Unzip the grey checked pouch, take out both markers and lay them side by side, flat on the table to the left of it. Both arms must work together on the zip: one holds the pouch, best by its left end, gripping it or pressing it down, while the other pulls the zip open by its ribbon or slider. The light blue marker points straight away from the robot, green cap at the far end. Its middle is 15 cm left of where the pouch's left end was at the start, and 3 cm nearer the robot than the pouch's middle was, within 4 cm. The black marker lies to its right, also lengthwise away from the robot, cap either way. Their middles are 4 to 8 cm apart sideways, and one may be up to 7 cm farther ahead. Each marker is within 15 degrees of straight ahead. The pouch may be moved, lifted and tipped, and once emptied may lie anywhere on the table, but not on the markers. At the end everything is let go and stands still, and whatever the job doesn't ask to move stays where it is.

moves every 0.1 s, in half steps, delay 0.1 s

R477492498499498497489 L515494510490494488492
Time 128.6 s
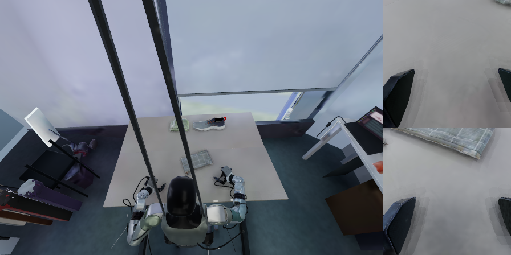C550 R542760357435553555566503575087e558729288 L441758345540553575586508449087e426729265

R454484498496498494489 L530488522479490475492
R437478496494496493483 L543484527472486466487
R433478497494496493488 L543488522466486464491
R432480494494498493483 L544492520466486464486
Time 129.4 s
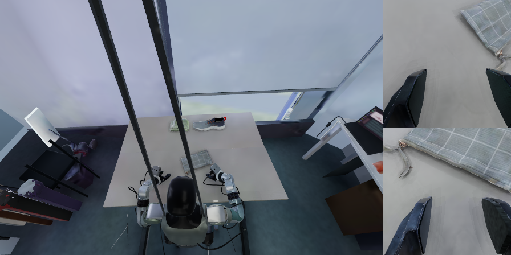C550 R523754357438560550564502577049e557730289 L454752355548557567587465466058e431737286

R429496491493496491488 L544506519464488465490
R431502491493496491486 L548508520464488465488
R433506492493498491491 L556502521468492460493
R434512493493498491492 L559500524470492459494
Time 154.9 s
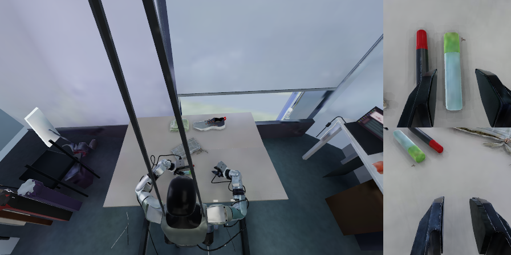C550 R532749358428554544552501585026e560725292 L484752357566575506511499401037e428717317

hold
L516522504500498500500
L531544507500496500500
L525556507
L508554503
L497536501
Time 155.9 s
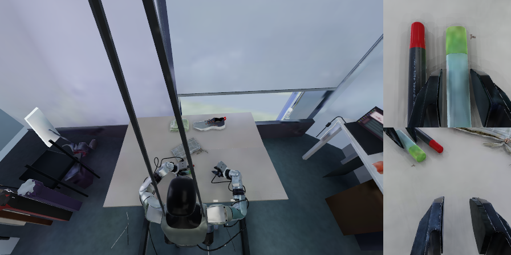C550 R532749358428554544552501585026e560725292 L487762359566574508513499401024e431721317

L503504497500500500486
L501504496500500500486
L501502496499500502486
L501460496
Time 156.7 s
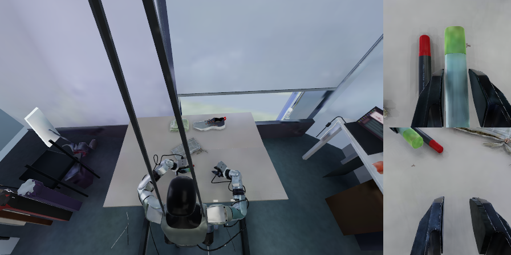C550 R532749358428554544552501585026e560725292 L487753359565576508513499401023e430717319

L501490503
L503490503
L503490503
L501492503
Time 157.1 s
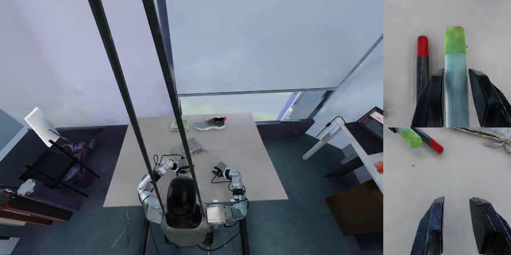C550 R532749358428554544552501585026e560725292 L487753358565576508513499401023e430717319

L501494503
hold
hold
hold
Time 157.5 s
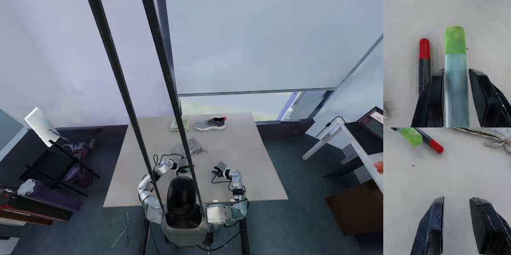C550 R532749358428554544552501585026e560725292 L488752359566575508513499401023e430717319

hold
L476500506500484500490
L455500513500468500490
L441498516500456500490
L442496519501454498490
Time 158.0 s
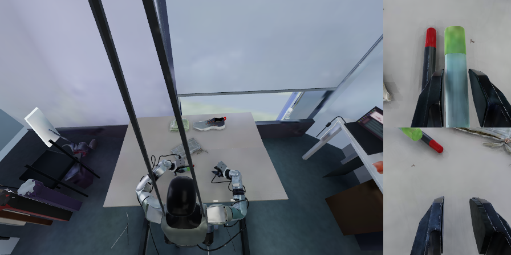C550 R532749358428554544552501585026e560725292 L483752360564575515525499403023e427717317

L441494521501454498490
L439494520501454498490
L437494519500452500490
L435496519500452500490
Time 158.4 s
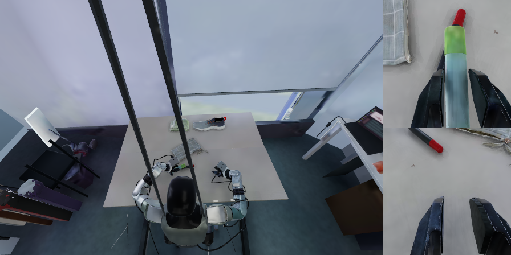C550 R532749358428554544552501585026e560725292 L472752363558575532550498413023e424719312

L435496519500452500490
L435498519500452500490
L435498519499452502490
L434500516499452502490
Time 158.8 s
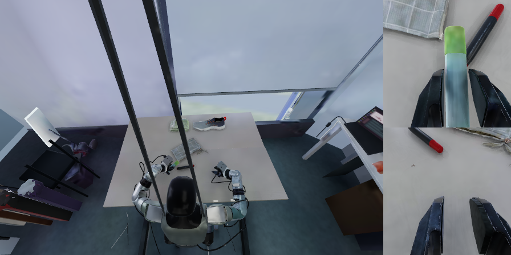C550 R532749358428554544552501585026e560725292 L462751367547575547573498431023e423722308

L432500515499452502490
L433502514499454502490
L432506515499454502490
L431512513497452501490
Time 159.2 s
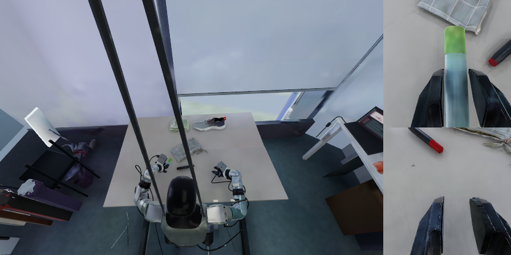C550 R532749358428554544552501585026e560725292 L451750370532574559589499454023e425725307

L436526511497452501490
L444536507497454503490
L458534504496466505490
L472532500498474506490
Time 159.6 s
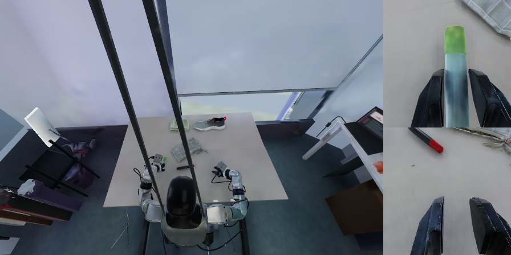C550 R532749358428554544552501585026e560725292 L443753372517574565598497478023e430730306

L484534496498478506490
L493534495499480504490
L494524500499484504490
L492522499498486506490
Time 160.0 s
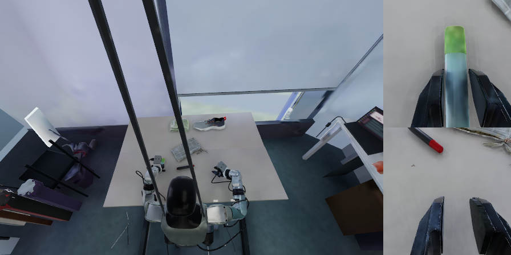C550 R532749358428554544552501585026e560725292 L441758372508575566600497492023e434734305

L494520498498490506490
L499520497500494504490e497504490
L499520497e488500487
L510520497
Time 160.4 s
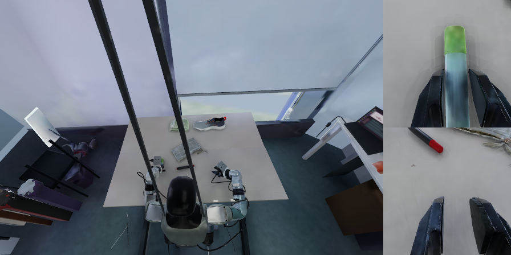C550 R532749358428554544552501585026e560725292 L439760373501575566600499499023e436735305

L511514498497504501516
L508510496497504501516
L506508496497504503513
L506506496
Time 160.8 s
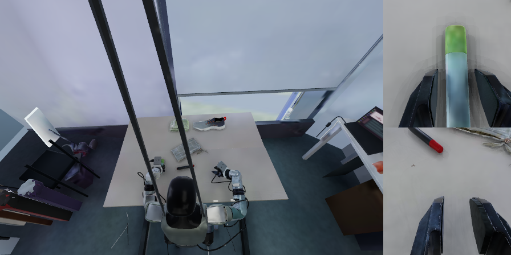C550 R532749358428554544552501585026e560725292 L439762373502575566600498499036e435735304

L506506496
L503504497
L501504498
hold
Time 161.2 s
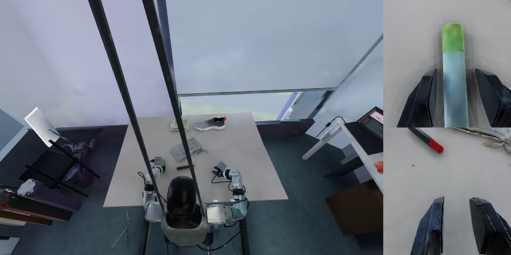C550 R532749358428554544552501585026e560725292 L440762372502576565600499498037e435735304

hold
hold
hold
L500478500500514500500
L503456499500530500500
